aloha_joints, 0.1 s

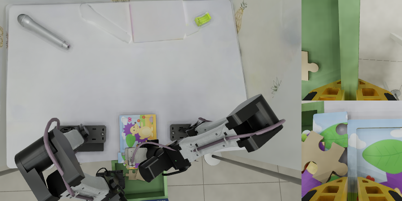R joints 120 69 18 -12 20 23, -69 -3 16, 7 54 -84, 100 2 10, 9. L joints -145 95 33 -26 -1 32, -175 101 -39, -1 -3 -100, -5 100 -3, 6. Camera -1 7 859, 16 -7 -98, -2 -100 7
[-2.527, 1.663, 0.573, -0.456, -0.010, 0.564, 0.07, 2.094, 1.202, 0.313, -0.212, 0.343, 0.396, 0.10]

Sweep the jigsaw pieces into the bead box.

[-2.527, 1.663, 0.572, -0.456, -0.010, 0.563, 0.00, 2.209, 1.291, 0.372, -0.214, 0.363, 0.552, 0.00]
